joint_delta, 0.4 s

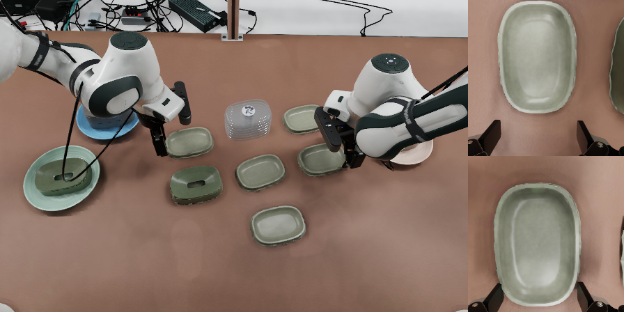R joints 4 27 19 -130 -19 154 -68, 483 -309 8, 0 0 -100, 96 26 0, 88. L joints -14 31 -20 -117 16 144 31, 495 203 35, -2 -1 -100, -97 -24 2, 88. Camera 0 0 802, 51 0 -86, 1 -100 1

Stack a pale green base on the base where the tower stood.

R500500500500500500500501 L488497510496512507482500
